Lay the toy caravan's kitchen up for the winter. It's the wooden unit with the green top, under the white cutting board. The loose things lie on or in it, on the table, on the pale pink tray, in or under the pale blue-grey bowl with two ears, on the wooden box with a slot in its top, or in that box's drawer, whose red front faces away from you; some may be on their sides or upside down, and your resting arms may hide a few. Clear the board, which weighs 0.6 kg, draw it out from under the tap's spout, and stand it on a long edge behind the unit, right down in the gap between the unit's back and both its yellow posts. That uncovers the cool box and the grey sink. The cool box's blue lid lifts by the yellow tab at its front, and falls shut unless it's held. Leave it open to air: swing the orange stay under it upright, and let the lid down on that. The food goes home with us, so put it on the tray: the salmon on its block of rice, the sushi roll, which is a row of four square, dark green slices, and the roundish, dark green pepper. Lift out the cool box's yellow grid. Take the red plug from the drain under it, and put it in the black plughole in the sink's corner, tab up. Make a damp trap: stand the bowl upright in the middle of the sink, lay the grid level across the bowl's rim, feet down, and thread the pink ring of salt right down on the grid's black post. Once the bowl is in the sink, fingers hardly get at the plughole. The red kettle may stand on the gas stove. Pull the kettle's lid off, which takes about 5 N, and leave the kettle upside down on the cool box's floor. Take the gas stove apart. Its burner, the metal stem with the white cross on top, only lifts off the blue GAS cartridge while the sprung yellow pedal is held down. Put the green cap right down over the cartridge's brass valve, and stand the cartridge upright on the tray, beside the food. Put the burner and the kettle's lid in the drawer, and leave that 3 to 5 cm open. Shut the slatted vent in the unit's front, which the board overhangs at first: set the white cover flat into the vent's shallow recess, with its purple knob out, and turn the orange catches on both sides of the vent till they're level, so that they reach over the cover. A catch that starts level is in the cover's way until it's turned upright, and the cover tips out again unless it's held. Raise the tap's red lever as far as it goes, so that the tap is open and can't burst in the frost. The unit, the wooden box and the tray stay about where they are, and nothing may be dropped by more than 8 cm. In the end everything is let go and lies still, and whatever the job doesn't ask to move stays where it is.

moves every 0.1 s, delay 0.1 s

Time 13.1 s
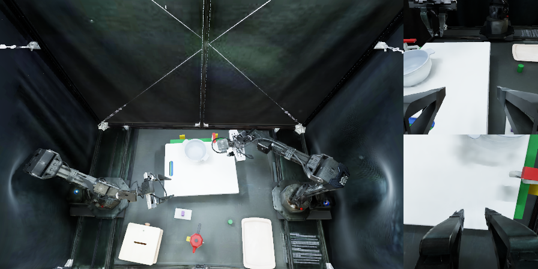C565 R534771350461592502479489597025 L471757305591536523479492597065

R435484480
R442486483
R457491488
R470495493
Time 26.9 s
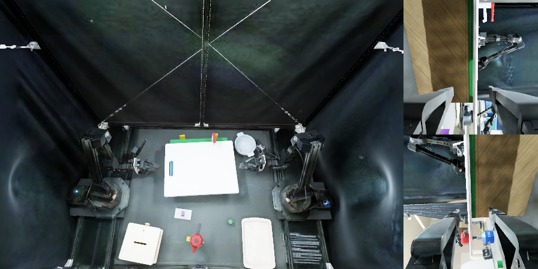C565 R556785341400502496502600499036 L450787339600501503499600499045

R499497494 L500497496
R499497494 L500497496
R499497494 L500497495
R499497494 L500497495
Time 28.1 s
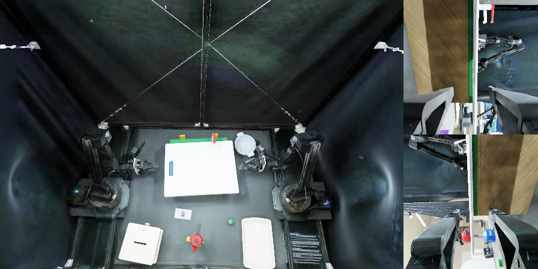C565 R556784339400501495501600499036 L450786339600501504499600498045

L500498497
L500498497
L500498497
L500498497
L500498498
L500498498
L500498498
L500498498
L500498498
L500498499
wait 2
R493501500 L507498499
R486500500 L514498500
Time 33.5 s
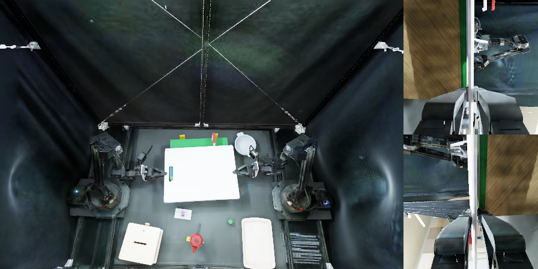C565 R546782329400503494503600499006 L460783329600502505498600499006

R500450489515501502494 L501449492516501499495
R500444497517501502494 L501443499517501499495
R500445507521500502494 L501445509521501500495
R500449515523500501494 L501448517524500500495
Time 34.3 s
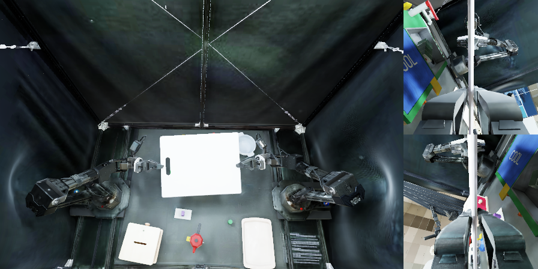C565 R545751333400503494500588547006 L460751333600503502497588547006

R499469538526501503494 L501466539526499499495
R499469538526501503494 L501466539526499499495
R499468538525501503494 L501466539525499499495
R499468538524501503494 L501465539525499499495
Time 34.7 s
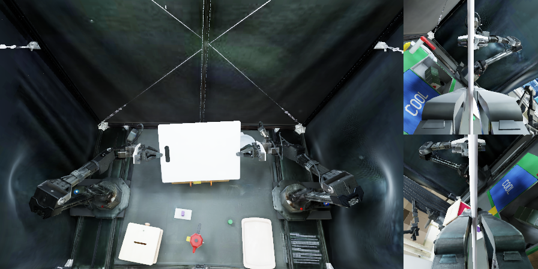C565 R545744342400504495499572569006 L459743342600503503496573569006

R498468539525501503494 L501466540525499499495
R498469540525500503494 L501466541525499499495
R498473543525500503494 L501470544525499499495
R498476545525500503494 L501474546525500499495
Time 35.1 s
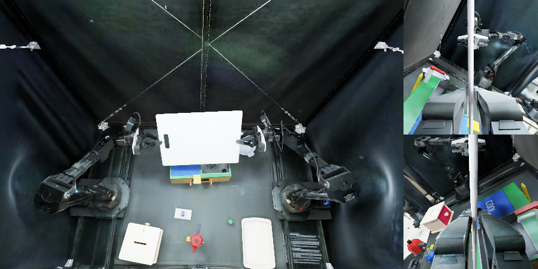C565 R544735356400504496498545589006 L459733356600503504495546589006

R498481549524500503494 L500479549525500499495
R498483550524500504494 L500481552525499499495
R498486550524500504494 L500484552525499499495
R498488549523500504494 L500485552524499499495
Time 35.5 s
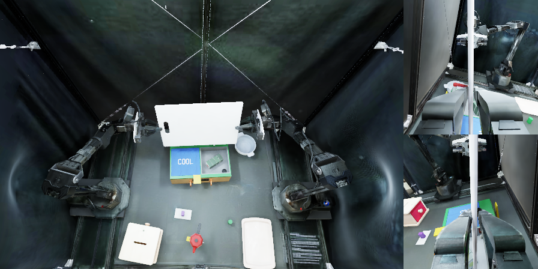C565 R544732370400504496497520598006 L458730369600504504495521598006

R498500533516500503494 L500498536517500498495
R499512519509500503494 L500510521510499498495
R499516508504499503494 L500514511505499498495
R500520504 L501516507502498498495
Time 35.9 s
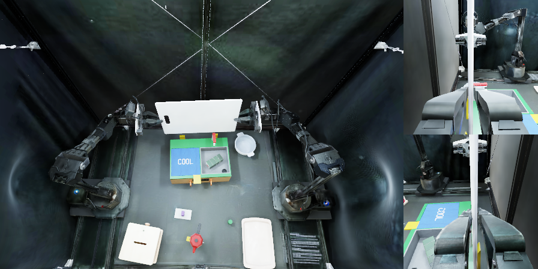C565 R543736380400503496496502600006 L458733378600504504496502600006

R499519500 L501515504
R499517499 L501514503
R499514499 L501512504
R500512499 L501509504
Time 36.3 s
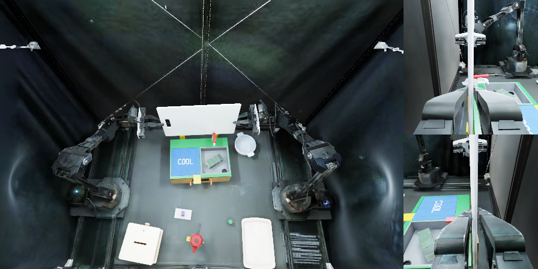C565 R544744380400504496496501600006 L458742378600504504496501600006

R499506499 L500502504
L500497504
R499497500 L500494505
R499496500 L500493505
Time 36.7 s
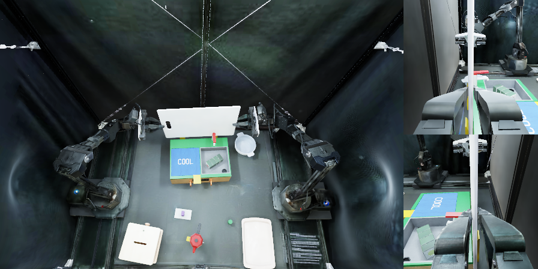C565 R544747380400504496496501600006 L458745378600504504496502600006

R499496500 L500492505
R499495500 L500492506
R499495500 L500492506
R499496500 L500492505
R499496500 L500492506
R499496500 L500492506
R500495501 L500492506
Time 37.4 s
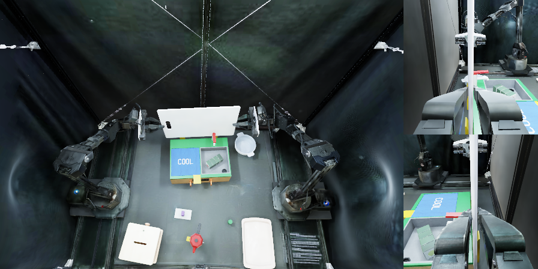C565 R544747380400503496496501600006 L458745378600504504496502600006

R500496501 L500492506
R499496500 L500491506
R499496500 L500493505
R499496500 L501493505
R499497500 L500494505
R499497500 L500494504
R499497500 L501494504
R499497500 L501494504
R499497500 L500494504
R499497500 L500494504
R499498499 L500495504
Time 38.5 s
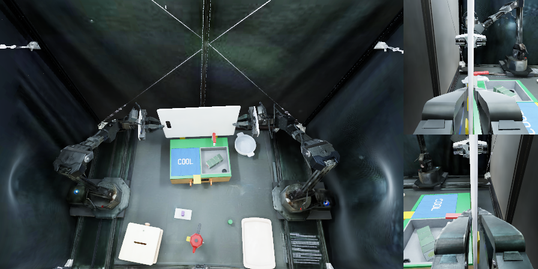C565 R544747380400502496496502600006 L458745378600503504496502600006

L500494504
L500495504
L501495503
L500495504
L500496504
L500495504
L500496504
L500496503
L500496504
L500496503
L500496503
R500505501 L500501505
R500510502 L501507505
R500517502 L501513505
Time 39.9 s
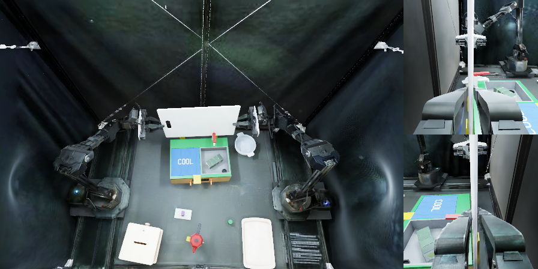C565 R544747380400502496496501600006 L458745378600503504496502600006

R500521501 L500516504
R500523499 L500519502
R499526499 L500524502
R499534499 L499532502
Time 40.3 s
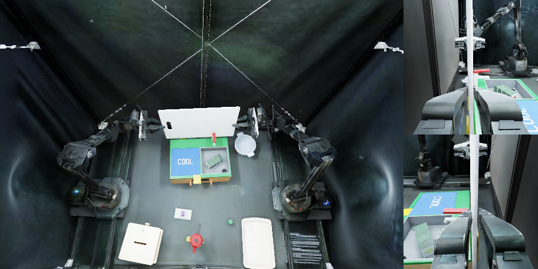C565 R544752381400501496496502600006 L458750379600501504496502600006

R499538498 L500537502
R499540497 L499539502
R499537497 L499535502
R499532497 L498530501
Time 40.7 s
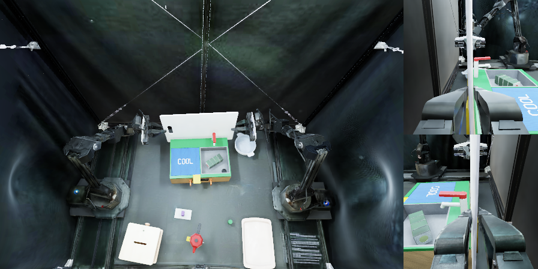C565 R544764381400501496496501600006 L459761379600501503497502600006

R499521497 L498519501
R498518496 L498516501
R498518496 L498515501
R499518496 L498516501
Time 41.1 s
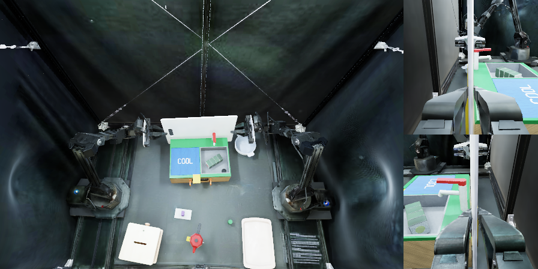C565 R544770381400501496496501600006 L459768379600501504496502600006

R499516496 L498514501
R499513496 L499510500
R499512496 L499510500
R499512496 L498509501
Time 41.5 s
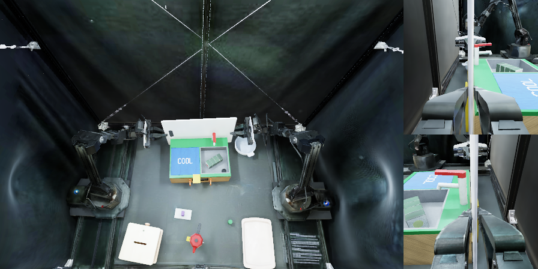C565 R544774381400501496496501600006 L459772379600501504496502600006

R499512496 L498510501
R499512496 L498509500
R499512496 L498509501
R499511496 L498509500
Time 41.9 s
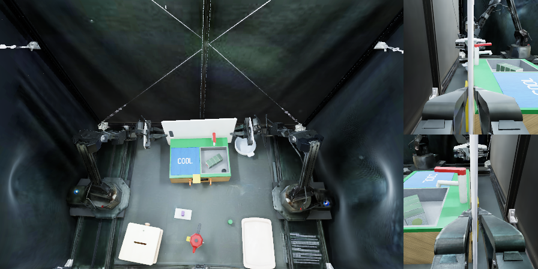C565 R544775381400499496496501600006 L459773379600499504496501600006

R499510496499500498524 L498509500500500503525
R499510496499500498524 L498509500500500503525
R500509497499500498518 L498507499500500502518
R504509501499501498500 L499504498
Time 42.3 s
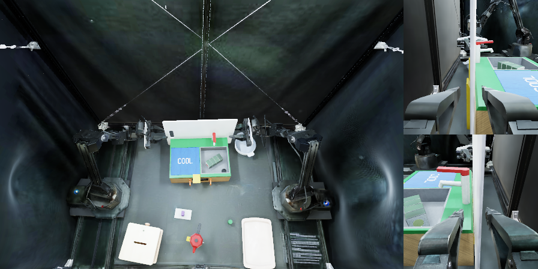C565 R542776380400499494494500600029 L459774380600500505495502600029

R506509502498502497500 L499504498
R506508502498502498500 L498504498
R506508502499502498500 L498504498
R506507501 L499503497
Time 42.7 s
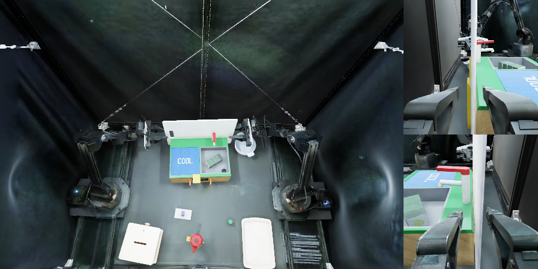C565 R542776380400499495495500600029 L459774380600500505495502600029

R506507501498501498500 L499503497
R506508501498501498500 L498503497
R506508501498501498500 L498503497
R506507501498501498500 L499503497
R506508501498501498500 L498503497
R506508501499501498500 L498503497
R506508501498501497500 L498503497
R506508501498501498500 L499503497
R506507501498501498500 L499503497
R506507501498502498500 L499503498
R506507501498502498500 L499503498
R506507502498501498500 L499503498
R506508501498501498500 L499503498
R506508501499501497500 L499503498
R506507502499501498500 L499502498
R506507501498501498500 L499502499
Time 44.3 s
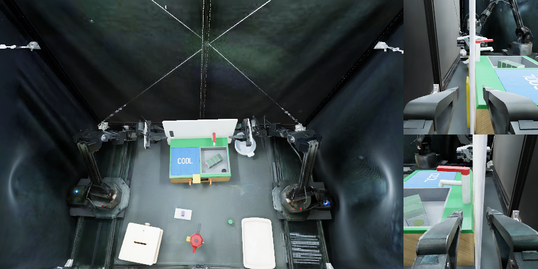C565 R542776380400499494494500600029 L458775380600501505495501600029

R506507501498502498500
R506507501498501498500
R517507502498502498500 L490501498
R527507502498502498500 L480501498
R538501494500500492500 L469502488495497505500
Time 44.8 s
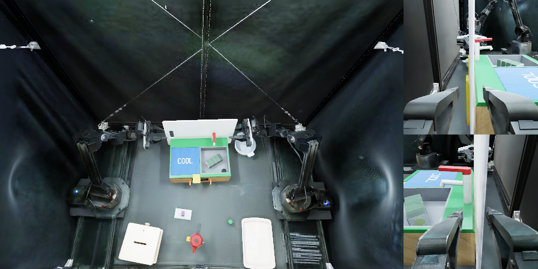C565 R543776379400499493493500600029 L457775380600502504496501600029

R545494485503498486500 L464503476491495510500
R528480465507495474507 L475504458484492519500
R509473449509492465507 L487507445478490525500
R494471439511489461509 L495510437476490528505
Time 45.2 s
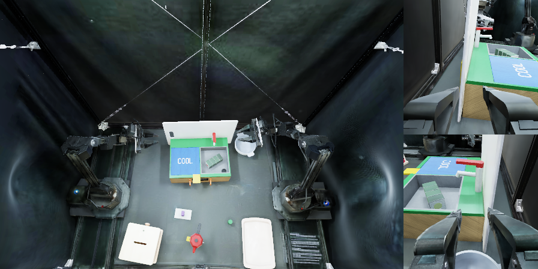C565 R553771372402519489488497599034 L446776372598518512486514598029

R489475438512489460506 L497512434476490529505
R481491451514489460508 L495513436477489529500
R471503466516489461505 L494513437478489529500
R458523482515489461507 L493514438478490529500
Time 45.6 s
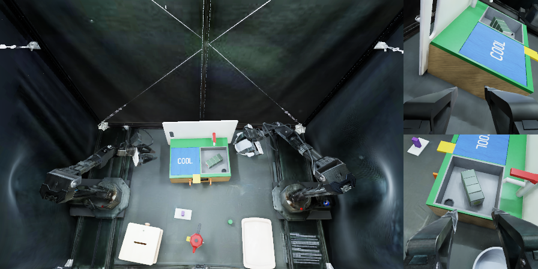C565 R546762350425563479469495595044 L446778350583554513463537585034

R449535493516489462505 L493513443481492528500
R466529503512493475500 L494510462490496520500
R469527506511493479505 L495507463490496521505
R467528510511495476500 L495507458484492524505
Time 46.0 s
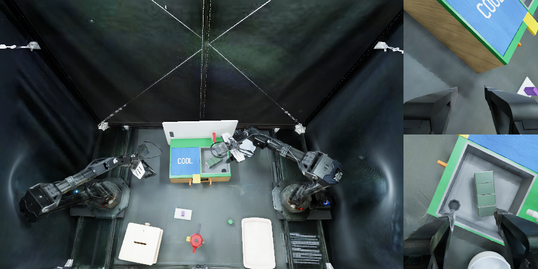C565 R530771344461591483453497588051 L445782330560580503438544566036

R468527505509495478500 L496507445481493528500
R474521503507495484500 L496507443480494529500
R488511510505498492500 L495507443479493529500
R497506512504501497500 L496507444479491529500
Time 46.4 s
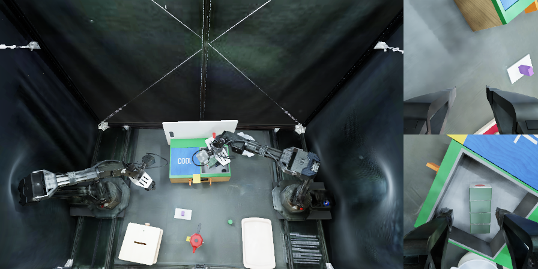C565 R521778341482597487446502584054 L445784312535592485420538547038

R500503512503502499500 L497507441478490528505
R500503511502503500500 L497507440477490528505
R500503510 L497506440477489527505
R500502510 L498506441477489527500
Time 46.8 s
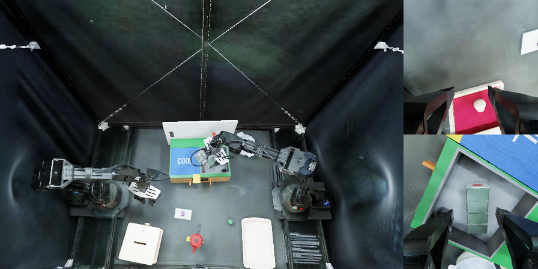C565 R520778342484598488446502584054 L443789290502590457404514525044

R500502510 L499513451483492519500
R500502510 L498520461490495512500
R500502510 L498520474496497506500
R500502510 L496520483499499504500
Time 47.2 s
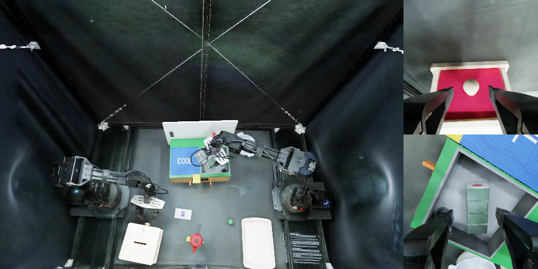C565 R520778342484598488446502584054 L443794277492582444402502517045

R500503509 L496513491
R500503509 L496508496
R501501509 L496504498500500501460
R501501509 L495504499500500501460
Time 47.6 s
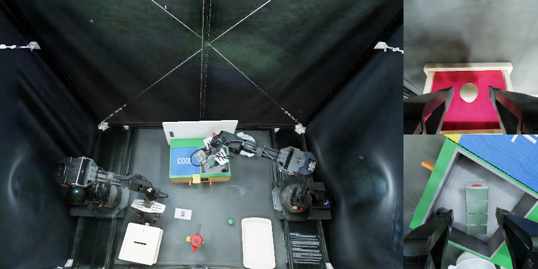C565 R520779342484598488446502584054 L443797274491582443401501516038

R501501509 L496504499500500501470
R501501509 L496503499500500501477
R501501509 L496503499500500501477
R501501509 L496503499500501502477
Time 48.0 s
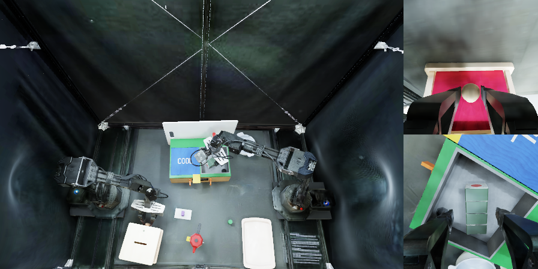C565 R520779343484598488446501584054 L443797274491581443401501516024

R501502507 L497503500
R501501505 L496503500
R501500503 L497503500
R501500502 L497503500
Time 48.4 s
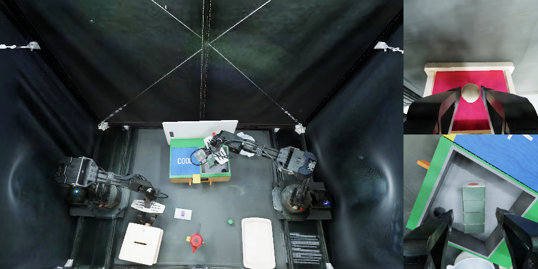C565 R520779344484598489447500585054 L443797273491581442401501516024

R501500502 L497503500
R500500502 L497503500
L497503500
L497503500
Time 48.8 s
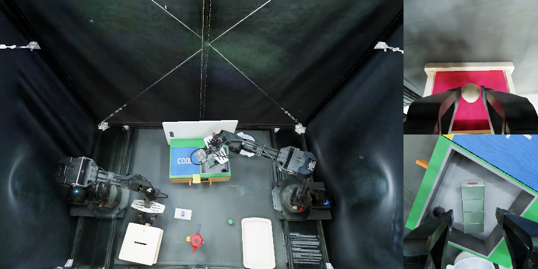C565 R520779344484598489447500585054 L443797273491581442401501516024

L497502500
L497502500
L497502500
L498503500
L497503500
L497502500
L497502500
L498502500
R500509499500499500500 L498502507
R501519499 L500502514
R499529497 L503502526
R499536494 L504502534
R498530493 L505502538
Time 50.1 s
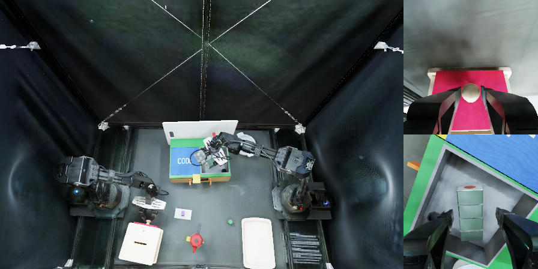C565 R519785345483598490448499585054 L444797279491581442401500516024

R499523493 L505503539
R499515493 L505503539
R500509492499497499500 L504503538
R501504491499497499500 L503502530
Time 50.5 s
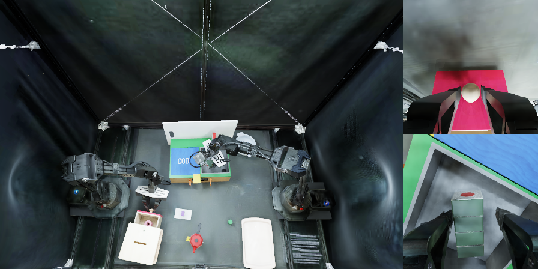C565 R518792345483598490449499586054 L446797293490580441401500516024

R501503492499497499500 L502503524
R501503492499497499500 L501503514
R501503492500497500500 L500503508
R501502492 L499502505
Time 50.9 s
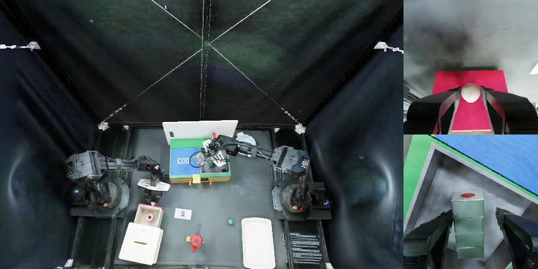C565 R518792345483598490448499586054 L447797298490580441401500516024

R501503492 L499502504
R501501493 L499502503
R501501492 L499501503
R501501492 L498502503
R501501492 L498502502
R501501492 L499501503
R501501492 L498502502
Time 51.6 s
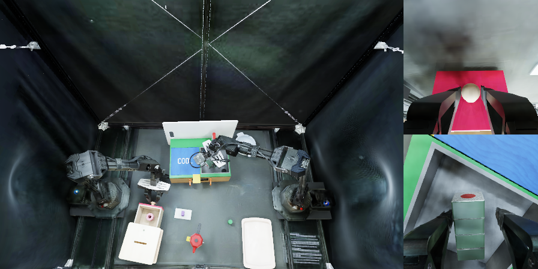C565 R519793345483598490448499585054 L447797298490581442401500516024

R500500494 L499502502
R500498497 L498502502
L498502502
R500497500 L499501503
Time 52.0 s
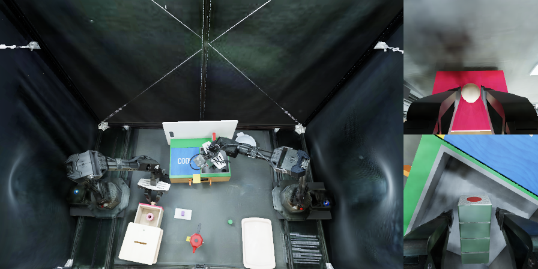C565 R519793343483598489446500584054 L447798299490581442401500516024

R500497500 L498502502
R500497501 L499502502
R500498501 L498502502
R500497501 L499502502
R500497501 L499502502
R500498501 L499502502
R500497501 L499501502
R500498500 L499501502
R500498501 L499501502
L499501502
L499501502
L499501502
R500500500500500500460 L499501502501500500517
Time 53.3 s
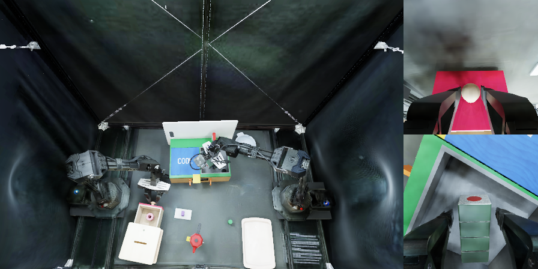C565 R519793343483598490446500584054 L447798299490581442401500516024

R501500500500500499460 L499501502501500500517
R500500500500500500460 L499501501501500500514
R500499501500500500464
R500500501500500500464
